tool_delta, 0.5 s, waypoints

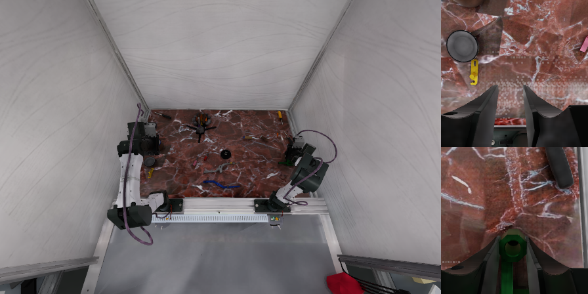R 469 933 515, 2 59 81, 100 -1 -2, 26. L -330 737 414, 0 82 57, 100 0 0, 25. Camera 964, 1 86 51, 100 -1 0

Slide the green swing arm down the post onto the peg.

R531500484499500499474 L499501500500500500501
